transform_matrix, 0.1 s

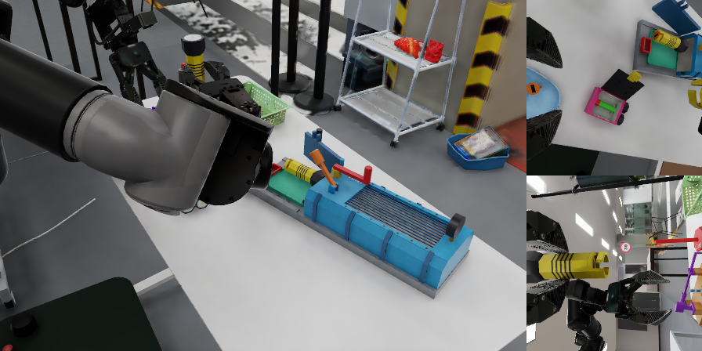R 412 29 318, 6 99 8, -100 6 1, 33. L 356 169 158, 16 -53 -83, -92 -38 6, 58. Camera 63 -853 722, 40 70 -59, 87 -50 0
right matrix: -0.004 -0.998 0.063 0.412 0.085 0.063 0.994 0.029 -0.996 0.010 0.084 0.318; gripper: 0.033
left matrix: 0.346 -0.925 0.159 0.356 -0.759 -0.375 -0.531 0.169 0.551 0.063 -0.832 0.158; gripper: 0.058

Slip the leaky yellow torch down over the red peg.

right matrix: -0.005 -0.998 0.063 0.412 0.085 0.062 0.994 0.029 -0.996 0.010 0.085 0.318; gripper: 0.000
left matrix: 0.203 -0.973 0.111 0.380 -0.707 -0.224 -0.671 0.151 0.677 0.058 -0.734 0.217
